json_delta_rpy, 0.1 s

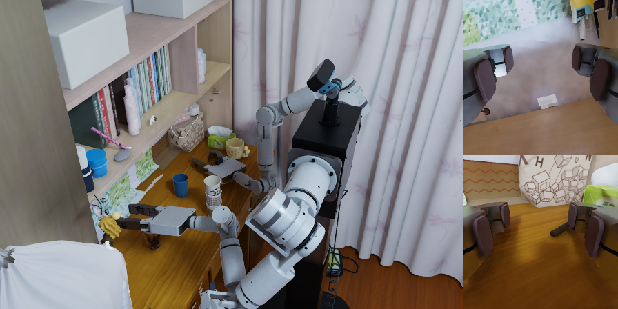R 701 -443 32, 86 -49 -16, -49 -87 1, 101. L 697 252 202, 98 8 -15, -4 96 27, 101. Base. Camera -197 1271 1369, 32 -76 -56, -92 -39 0

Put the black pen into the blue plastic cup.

{"right": {"position": {"x": -9.2, "y": 1.5, "z": 5.1}, "rotation": {"roll": 0.8, "pitch": -1.6, "yaw": -4.0}}, "base": {"forward": 0.0, "left": 0.0, "turn_left": 0.1}}
